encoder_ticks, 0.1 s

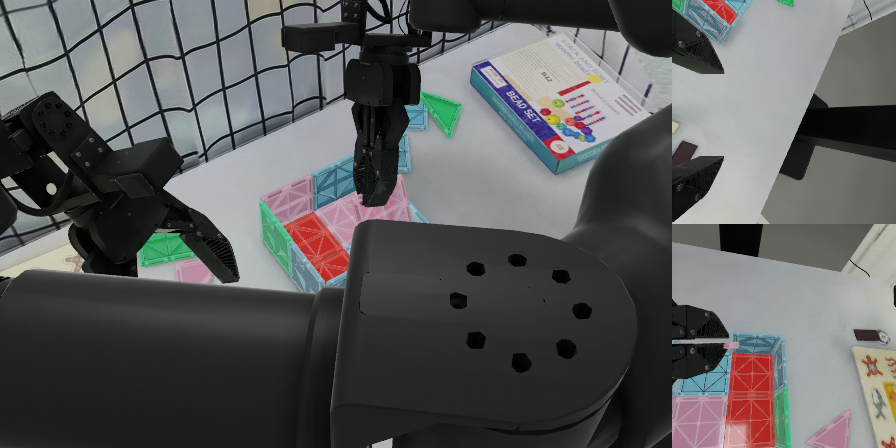R joints -60 -23 66 -81 -3 54 91, 416 -21 131, -43 37 -82, 89 6 -45, 6. L joints -95 49 -125 -73 34 -49 -81, 336 229 181, -55 -32 -77, -50 87 0, 87. Camera -108 381 872, 53 -36 -77, -56 -83 0
1362,1789,2803,1125,2015,2666,3081,6,972,2601,630,1212,2432,1492,1121,87

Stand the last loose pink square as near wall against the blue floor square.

1332,1859,2838,1307,2005,2618,3129,0,972,2601,630,1212,2432,1492,1121,88
